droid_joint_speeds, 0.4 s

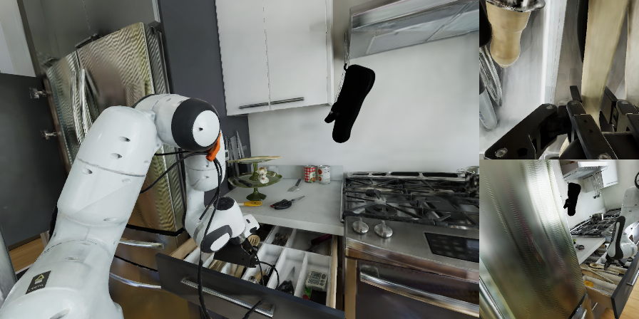R joints -38 28 31 -148 14 199 -33, 518 -62 -120, 43 4 -90, -7 100 1, 22. Camera -130 -414 431, 87 46 -17, 45 -89 -9

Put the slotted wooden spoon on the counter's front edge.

[0.09, -0.25, -0.05, -0.04, 0.10, -0.26, 0.01, 1.00]
